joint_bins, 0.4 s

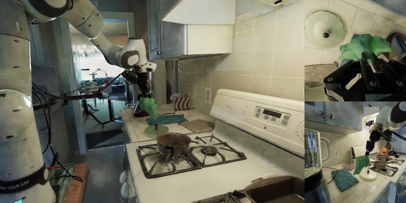R joints 22 7 19 -119 14 148 13, 489 446 230, 17 37 -91, -33 89 30, 12. Camera 288 -536 402, 24 95 -21, 97 -25 -5

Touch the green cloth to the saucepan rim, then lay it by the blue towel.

142 148 127 157 109 116 154 0
